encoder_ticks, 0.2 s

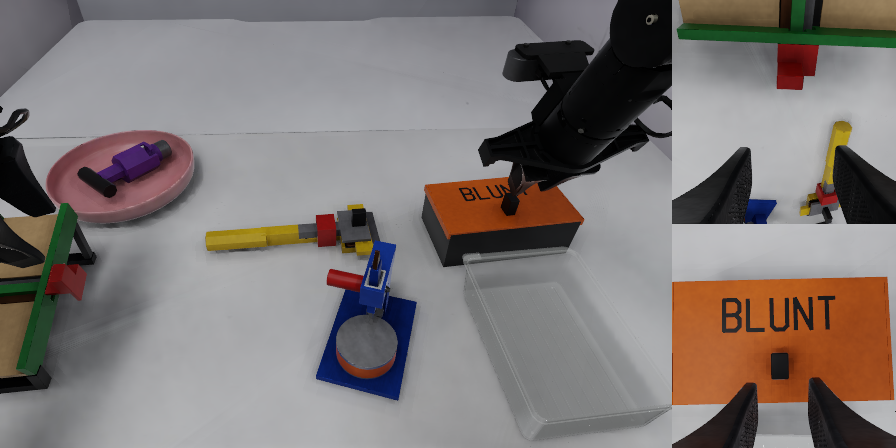R joints 10 100 -62 -4 33 5, 399 -253 121, 40 5 -91, 12 -99 0, 27. L joints -4 82 -51 -15 47 -93, 293 231 162, 27 -22 -94, 96 12 24, 45. Camera -2 -16 427, 74 -4 -67, -5 -100 0
2160,3184,1337,1998,2423,2103,27,2000,2981,1469,1874,2580,990,45

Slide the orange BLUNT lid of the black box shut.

2162,3171,1335,2003,2444,2100,28,2000,2981,1469,1874,2580,990,45
